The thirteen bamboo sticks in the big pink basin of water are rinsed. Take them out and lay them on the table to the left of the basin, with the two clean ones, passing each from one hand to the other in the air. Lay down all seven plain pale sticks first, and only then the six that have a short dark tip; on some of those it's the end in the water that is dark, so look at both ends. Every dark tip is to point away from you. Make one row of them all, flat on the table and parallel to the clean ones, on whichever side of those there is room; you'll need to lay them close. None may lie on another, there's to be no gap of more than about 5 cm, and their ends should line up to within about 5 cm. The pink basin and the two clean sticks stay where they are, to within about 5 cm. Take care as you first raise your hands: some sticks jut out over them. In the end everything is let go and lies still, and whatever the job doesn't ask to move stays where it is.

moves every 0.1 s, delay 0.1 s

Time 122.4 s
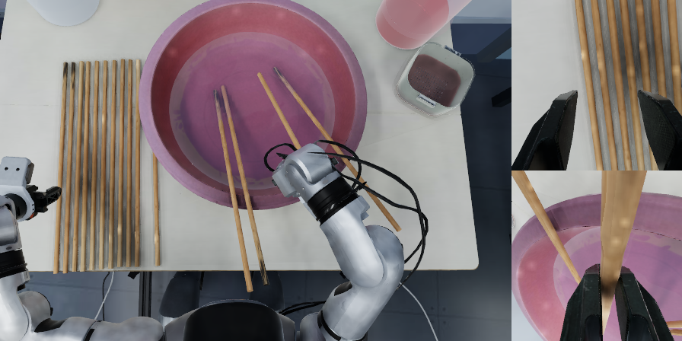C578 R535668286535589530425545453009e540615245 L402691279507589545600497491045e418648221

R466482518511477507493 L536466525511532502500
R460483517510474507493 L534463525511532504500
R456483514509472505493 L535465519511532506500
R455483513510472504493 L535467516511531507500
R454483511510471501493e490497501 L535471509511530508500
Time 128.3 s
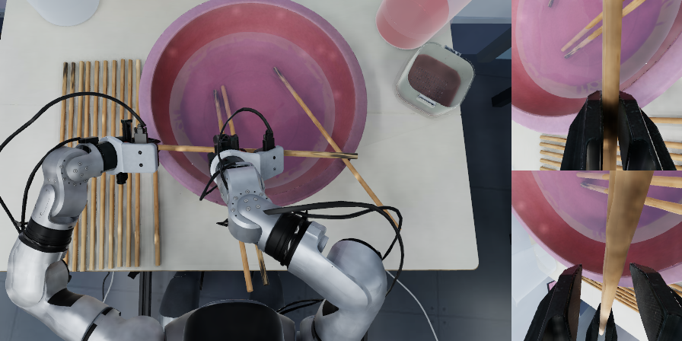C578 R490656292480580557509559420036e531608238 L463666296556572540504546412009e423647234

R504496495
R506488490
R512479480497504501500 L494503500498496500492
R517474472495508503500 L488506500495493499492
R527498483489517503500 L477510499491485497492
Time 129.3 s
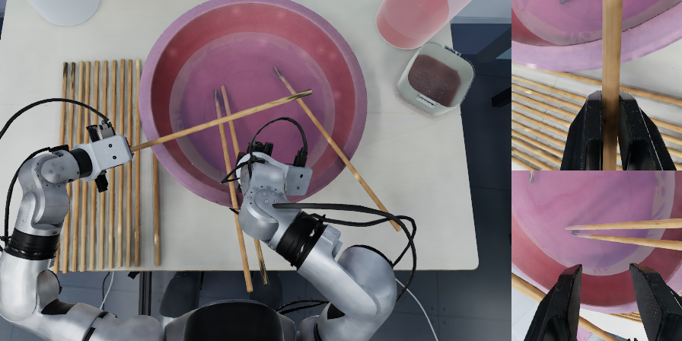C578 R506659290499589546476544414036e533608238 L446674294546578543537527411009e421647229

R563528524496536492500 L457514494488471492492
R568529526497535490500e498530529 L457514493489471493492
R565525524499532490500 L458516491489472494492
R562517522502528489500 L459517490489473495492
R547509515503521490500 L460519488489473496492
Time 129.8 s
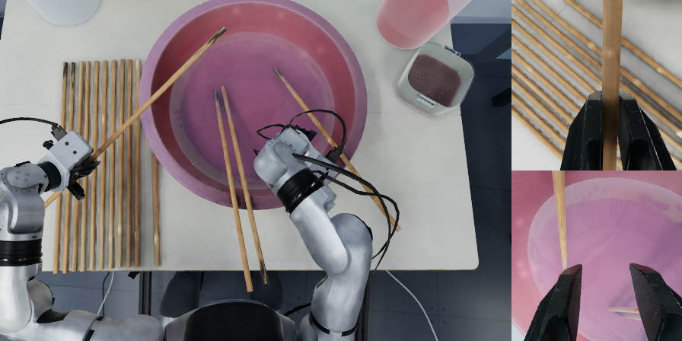C578 R529672300527590534444543429036e531619249 L429681291536582545570509429009e419646226

R538505510502516491500 L460520486489473497492
R523501505501509494500 L461523483489473498492
R514499502501505496500 L462524482490474499492
R508499499500502498500 L463525480490474501492
R507500498 L464524479490475502492
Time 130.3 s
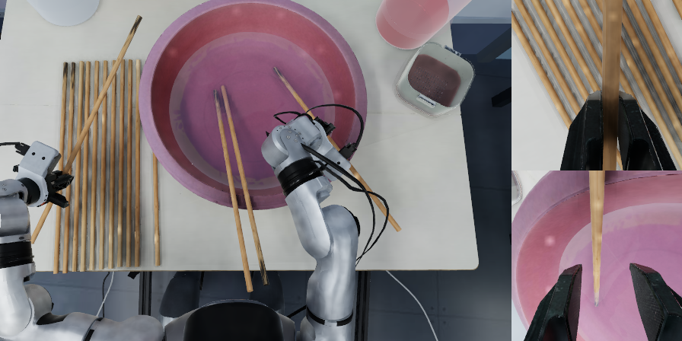C578 R541675305540586531436551442036e529626253 L410691284519588542593497464009e419647224

R507501498 L466525478490476502492
R506500499 L466526476491477503492
R506500499 L470523477492479503492
R506500499 L474519480493482503492
R506500499 L481514486495486503492
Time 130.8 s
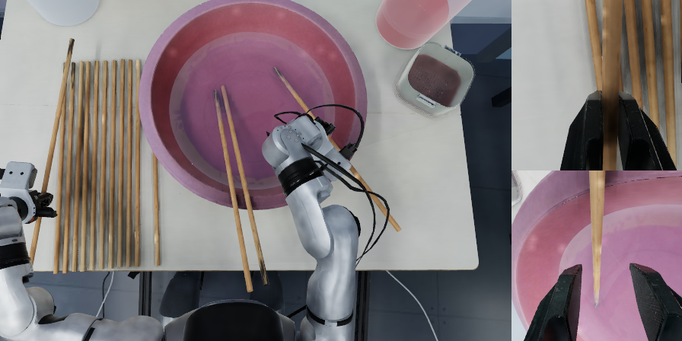C578 R541675304540586530436550442036e529626253 L397701275504594535600498494009e418650223

R506500499 L484512487495489503492
R506500499 L491507491497494502492
R506500499 L495504494498497501492
R506500499 L498501497
R506500499 L498501498
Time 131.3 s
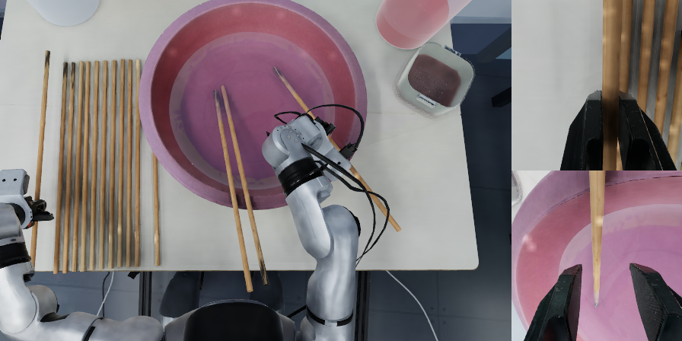C578 R541675304540586530436550442036e529626253 L392705271497595530600501508009e419651224

R506500499 L498501497
R505500499 L499501498
R503500499
L498500498
L499500498
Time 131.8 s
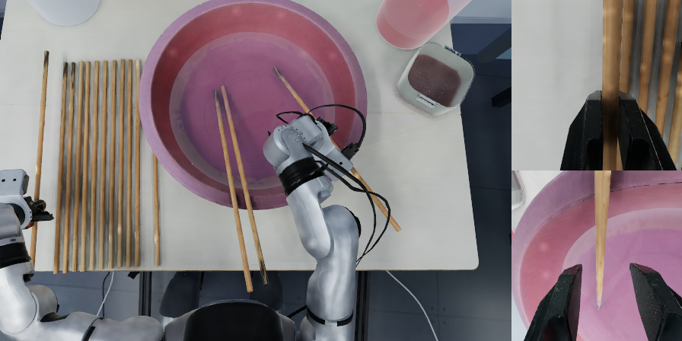C578 R542675304542586530436551443036e529626253 L392705271496595530600501508009e419651224

L499501498
L499501498
L499501497
L499501498
L499501498
L499501497
L499501498
L499501498
L499500498
L499501497
L499501497
L498501497
L498501497
L498501497
L499501497
L499501497
R503505502 L500505497
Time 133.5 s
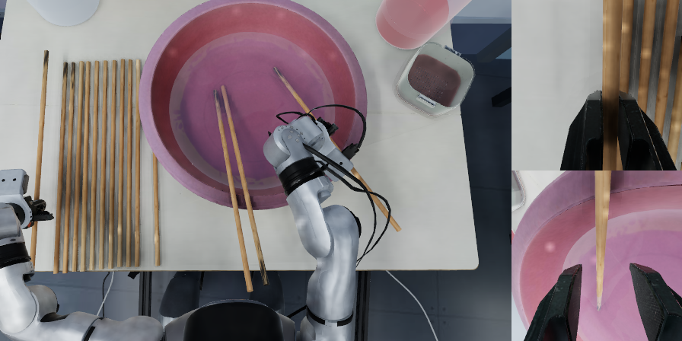C578 R542675304542586530436551443036e530626253 L392705271497595531600501508009e419652224

R506510505 L500509496
R510518509 L500515497501501501492
R513521512502501500500 L502518499
R513521512 L502518501
R512518511 L502516502
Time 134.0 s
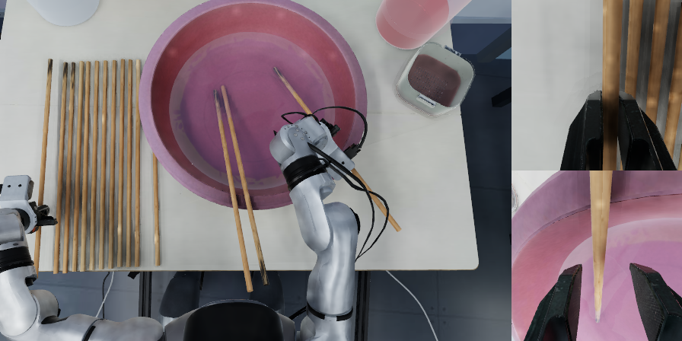C578 R546682306542586528435550443036e531630255 L392710269496595530600502508009e418654222

R508512509 L500512501
R506507507 L498509499
R504502505501499500465 L498505499500500500514
R501501503501499500465 L499503499500500501511
R501499502501499499478 L499501498499500501508
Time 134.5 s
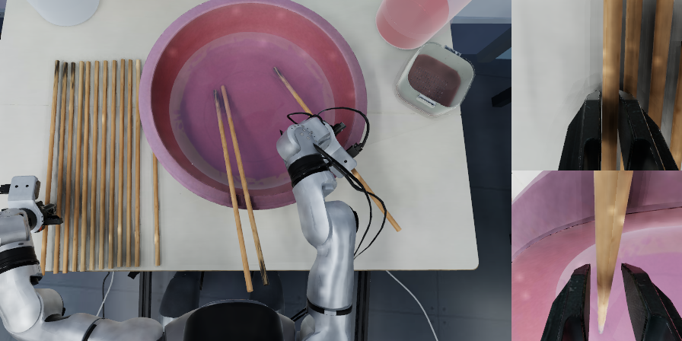C578 R549687309542586529435551444016e532635256 L392714270496595532600501507015e419656223

R500500501500500500492 L501501498
R500501500500500500492 L500501498
R499500500500500500492
R500494498501500502492 L500496498
R502489495501501503492 L500490498
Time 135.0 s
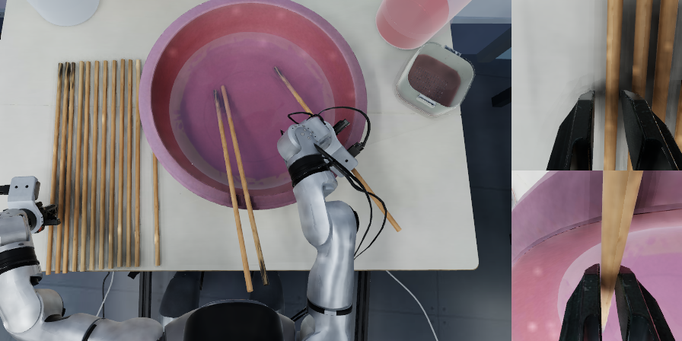C578 R549687309542586530435552444009e532635256 L392715269496595531600502507019e419656222

R503475489504501507492 L500481499500500500527
R502464486506501508492 L500474499500500500527
R498455484511503513492 L506466503501500498516
R491453486515503515492e534472471 L511461504503501496500
R485458498519508519492e526484478 L524465511505503492500
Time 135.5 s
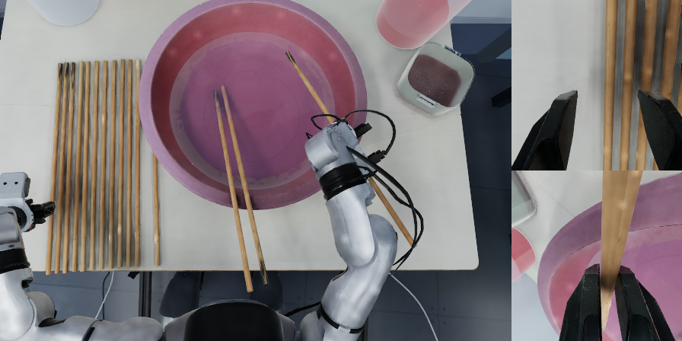C578 R553673305535586536428550452009e542622250 L392706270495595532600502507045e418651222

R477464510520511522492 L535471517507506489500
R470468519519513524492 L545478523508509485500
R470466521519516526492 L545480522508510485500
R469467519517516526492 L545478521508511485500
R467468517515516526492 L547477518508512485500
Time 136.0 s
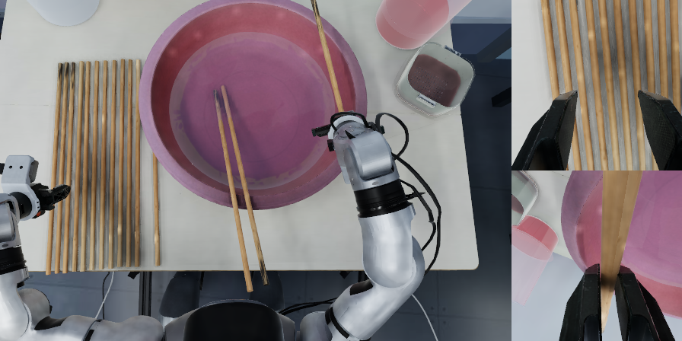C578 R549658307521582554408535481009e549618244 L405693278513590542599487498046e418647222

R464469515513516526492 L546473514509513486500
R462469513512517525492 L546471512509514487500
R456470514511519525492 L546466509510516488500
R452471514510522525492 L545464507511516489500
R448481513508524521492 L546465502511517489500
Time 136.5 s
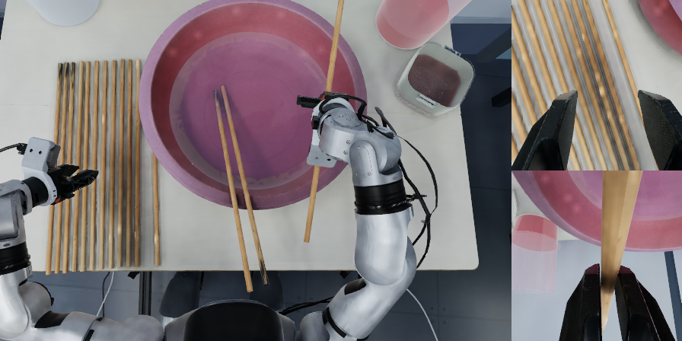C578 R535645313512575565401502516009e544618245 L426679286540577550591469473046e419646224

R450492510506525517492 L546464501512518490500
R452506505504524510492 L547463498512519491500
R453516500503521506492 L548464496513520492500
R456520494504521505492 L547469492513520493500
R456523491505520505492 L546473490513520495500
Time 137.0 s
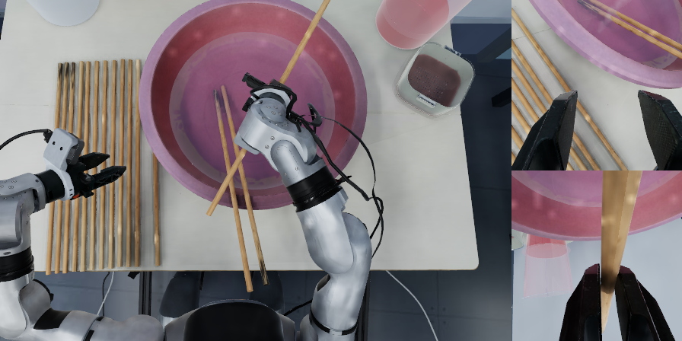C578 R514645316524571566413487547009e530619249 L445665287562562548577465446046e419645225

R459520487506519507492 L539480491511517496500
R461517486506516508493 L534487491509515497500
R471510487505513510493 L526491493507511498500
R477506489504509510493 L520494494506509499500
R490501495502506507493 L512497497503505499500
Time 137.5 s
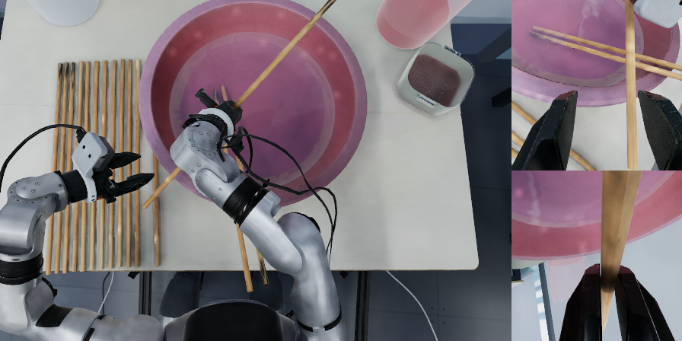C578 R498653310534568565426477563009e516623248 L459658284574553541561472426046e419646226

R493500497501503504493 L506498499502503499500
R496499499 L503499499
R497499500 L502499499
R498499500 L502499499
R498500500 L502499499
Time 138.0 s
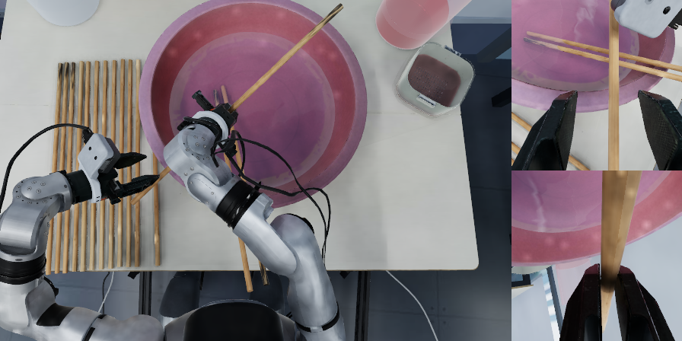C578 R497653309535568564430474566009e514624248 L461658283575552540559473424046e419647226

R498500500 L502499499
R498500500 L502499499
R498500500 L502499499
R498500500 L502499499
R498500500 L502499499
L502499499
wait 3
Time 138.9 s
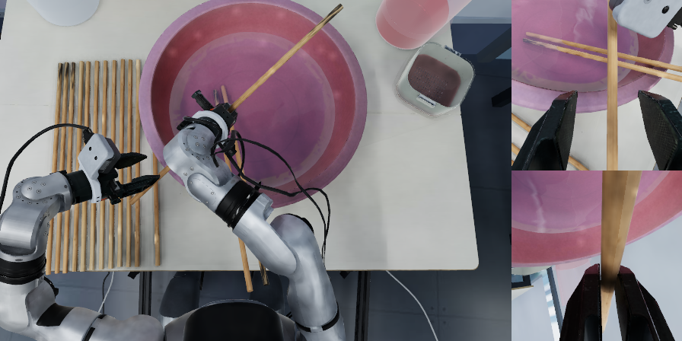C578 R496653309534569564430473566009e514624248 L462658283576552540559473424046e419647226

hold
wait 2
L505504501
L510507501501500500500
L517510503
L521511504
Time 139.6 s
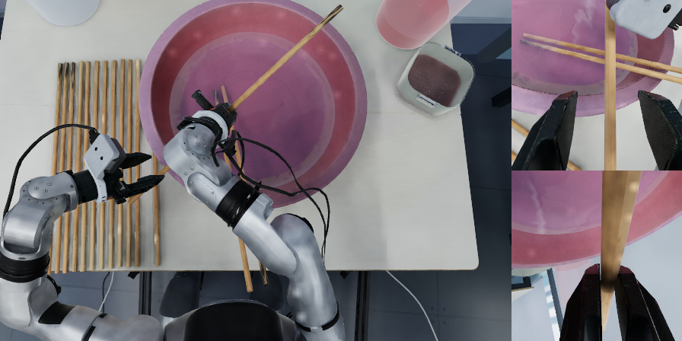C578 R496653309534569564430473566009e514624248 L464659284576551540558473423046e420648227

L521512506501501500500
L518512507
L513509506
L509505505
L504502502501500501460
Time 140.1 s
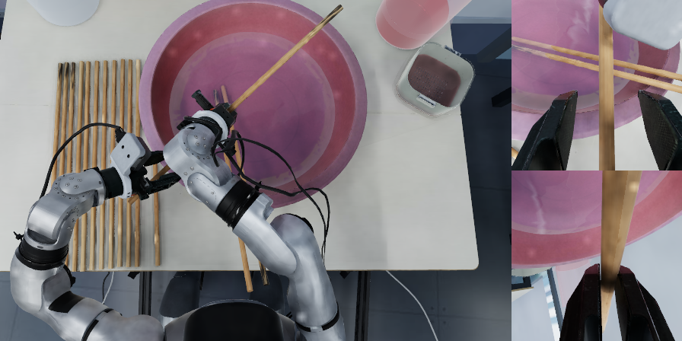C578 R496653309534569564430473566009e514624248 L471664286577551540558474423046e422653232

Re498497497 L502500501501500501460
Re498497497 L501499500501500500468
L501499500500500500489
L501499500500501500492
R501497500 L501498500501501500492
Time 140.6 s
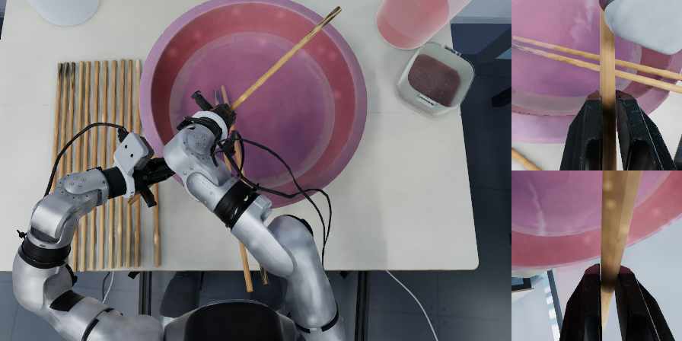C578 R496654309534570564430473566009e513624247 L472665286576551540558474423009e422654232

R501498500 L501498500501501500492
R500498500501500500529
R500499500500499500529
R500499500500500500522
R501499500500500499505
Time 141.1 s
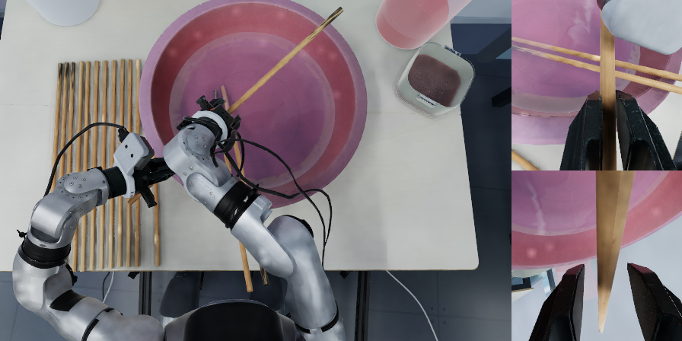C578 R496653309533569564430472566032e513624247 L472665286576551540558474423009e422654232

hold
hold
hold
R498494494
R495488488
R488477477500496501500 L493502500500497500492
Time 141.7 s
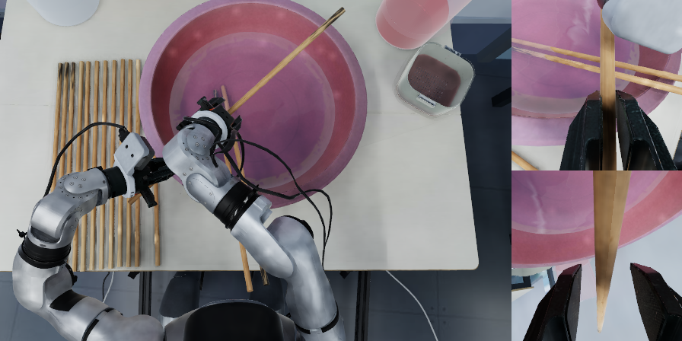C578 R496652308534568564430472566036e514622246 L473664286576551540557474422009e422654232

R484472469499492504500 L485505499499495499492
R489486472491485506500 L471509499498491499492
R494506478483479507500 L463510498498490499492
R501523485476474507500 L452512499499486500492
R502530486475473507500 L445512501500484500492
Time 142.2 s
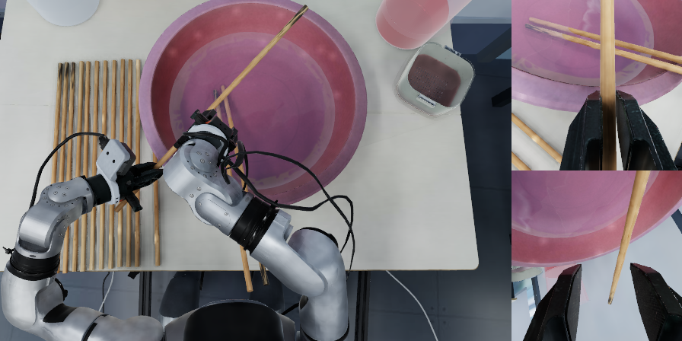C578 R493644299521574564424472558036e520614242 L464669285572553544564472429009e419654226

R507532484475473507500e534507510 L441512501500483501492
R508530480476472508500e533510509 L440510502500483502492
R512532478477471511500 L440512500500482504492
R514534477479471513500 L440514498499482504492
R513532475483471518500 L441517494499482506492
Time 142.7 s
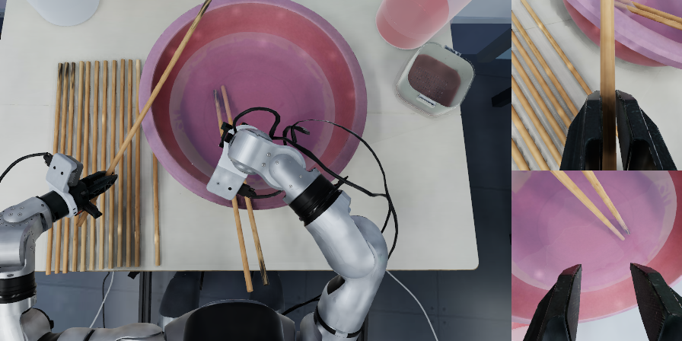C578 R501658294491594533408479534036e538618248 L436679283556558559582471451009e416653213

R512530473485471521500 L442519492498482507492
R511526474489476522483 L445522487497482508492
R509521476492479521483 L447522485496482508492
R506512481496486518490 L449524481496482509492
R502508484497489515500 L449525479495482510492
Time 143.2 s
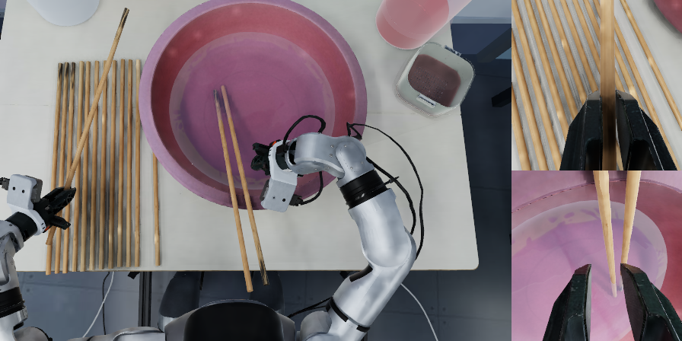C578 R509672287461592507409461513022e552629249 L415688277535566567594477473009e416654207

R499501490499494510500 L450527476495482511492
R495498493499495506500 L451527475495482512492
R494495497500497503500 L456526475495484511492
R494496497500498503500 L461522476495486510492
R493497497500498503500 L470517480496489508492
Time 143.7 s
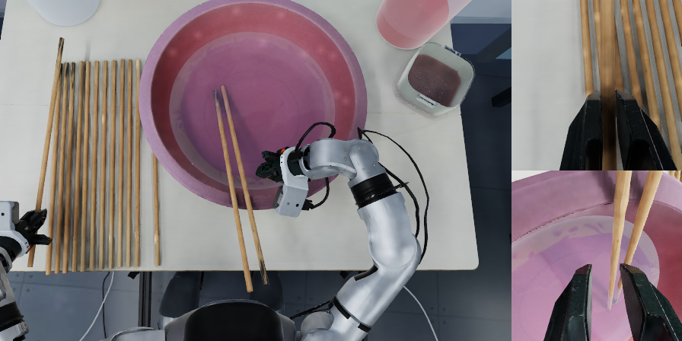C578 R511675284451587501413452507021e556633249 L394700266506574567600491501009e417658201

R493496497500498503500 L477514483496492507492
R494496497500498503500 L486508489498495504492
R494497497500498503500 L491505493498497502492
R494497497500499503500 L496504494
R494497497500499503500 L497503495
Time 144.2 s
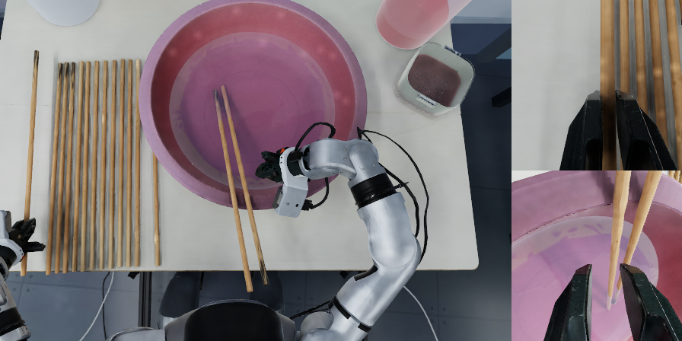C578 R511675283451587501413451507021e556633249 L387704262496576565600497509009e418660199

R494497497499498503500 L498502496
R494496497499498503500 L498502495
R494496498499499503500 L498502495
R493496497499499503500 L498502496
R494497497 L498502496
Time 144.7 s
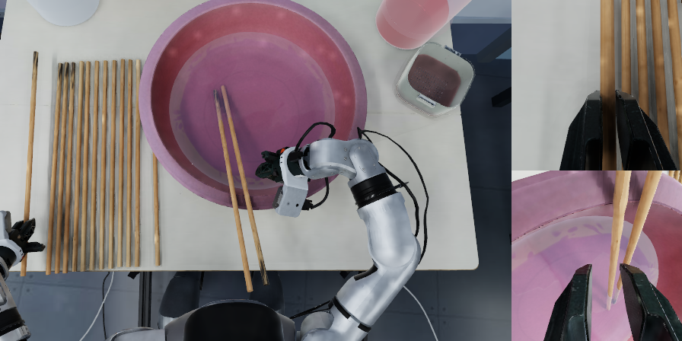C578 R511675284451587501413451507021e556633249 L387704262496576565600497509009e418660199

R494497496500498503500 L497502496
R494497496500498503500 L497502495
R494497496500498502500 L498502495
R494496497 L498502495
R494496497500498503500 L498502496
R494496497500498503500 L498502496
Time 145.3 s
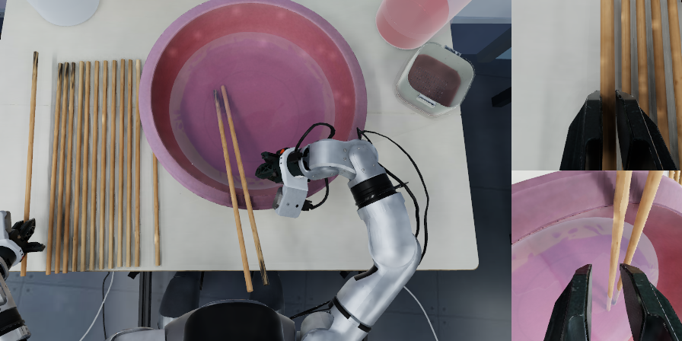C578 R511675283451587501413451507021e556633249 L387704262496576565600497509009e418660199

R494496498500498503500 L497502496
R494496498 L497502496
R494496498 L497502495
R493496497499499503500 L498502495
R493496497499499503500 L498502496
R493496497499498503500 L498502496
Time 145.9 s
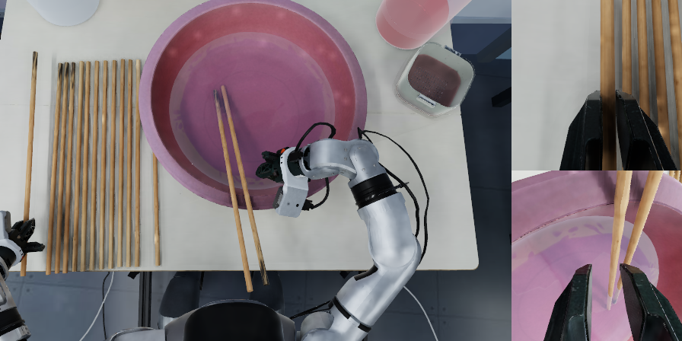C578 R511675283451587501413451507021e556633249 L387704262496576565600497509009e418660199

R493497496500498503500 L498502496
R493497497500498503500 L498502495
R494497497 L498502496
R494496497 L498501496
R494496498 L498502496
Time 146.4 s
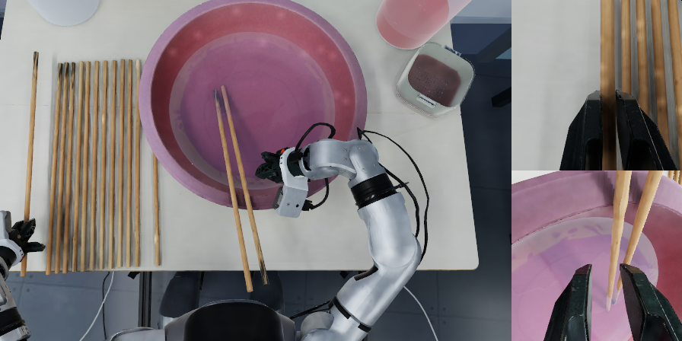C578 R511675283451587501413451507021e556633249 L387704262496576565600497509009e418660199

R494496498 L497502496
R488500498500498503500 L499506496499500502492
R483505497500498503500 L500510496499500503492
R477512497500497503500 L501516496498501503492
R475517496500497503500 L501521496498501503492
R476518497500498503500 L500522495
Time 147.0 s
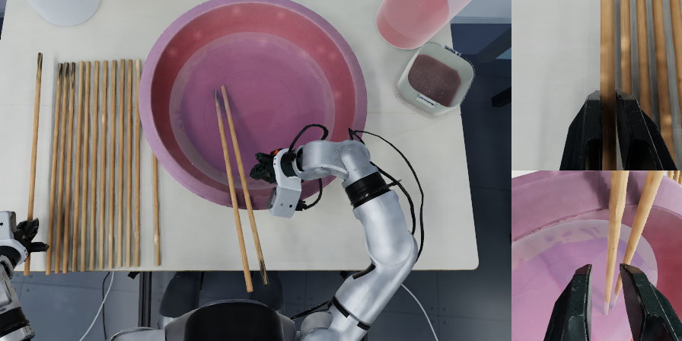C578 R508678283450587501413450506021e555634250 L388707263495576565600499508009e418661199

R478517497501498503500 L498521494
R482512497501498503500 L498516495
R486507497500498503500 L497512495
R489501497500499503480 L497508494498499501514
R491498497500498503480 L497505494498499501511
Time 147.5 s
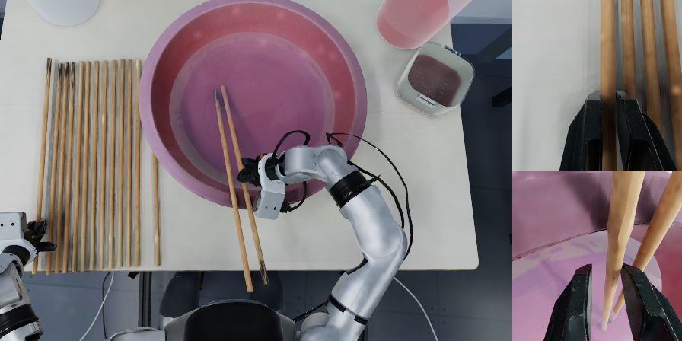C578 R502685283450587501414450505015e553637252 L389713263495576565600500507010e419665199

R494498497500499502492 L498504495498499500508
R494498496499498502493 L498504495
R494498496499498502493 L498504494
R495498496499498502493 L498504494
R494492497498499503493 L499496494
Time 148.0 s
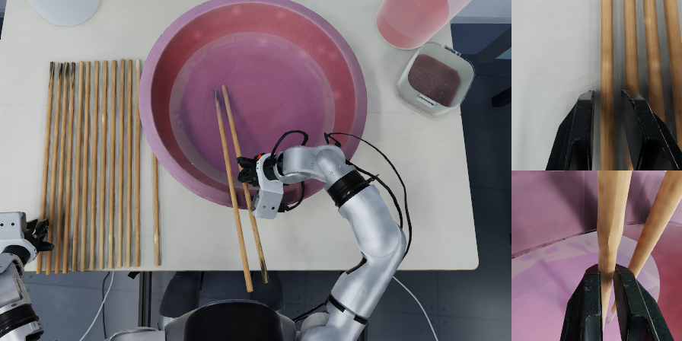C578 R502686283450586501414450505009e552637252 L388713263495576565600501508020e419665200

R494485497496500505493 L499488494
R494470496493502507493 L499472496499502500527
R494458494493502509493 L500459500500503499527
R496441488492502514493 L509451505505511498516
R499431483491501517493 L518448509510518496500
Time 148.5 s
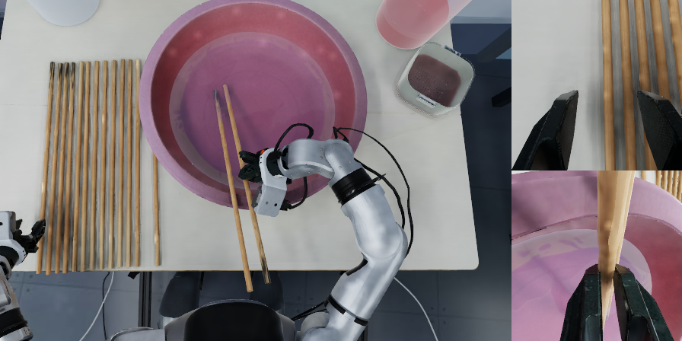C578 R502679283447585498415448510009e552635252 L388705262495576565600502505044e418660198

R497428483491498526493 L524455509515523498500
R492431485492495532493e510506496 L526461508517525500500
R486437487493493537493e506513501 L527468504517526502500
R481440486493491539493 L526470502517526503500
R477445484490489537493 L527471501517525504500
